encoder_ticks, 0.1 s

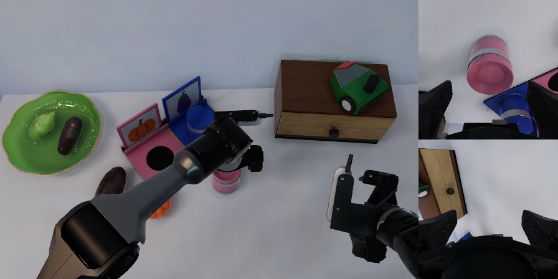R joints 17 56 -38 -12 48 -58, 232 -262 189, 53 -1 -85, -83 17 -52, 96. L joints -44 124 -105 10 63 -50, 367 -25 103, 26 -2 -97, -1 100 -2, 93. Camera 3 2 855, 49 1 -87, -1 -100 -2
2237,2686,1611,1916,2589,1393,96,1543,3460,851,2159,2763,1482,93

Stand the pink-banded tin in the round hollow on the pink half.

2060,2555,1690,2018,2561,1400,97,1540,3467,838,2166,2778,1491,93
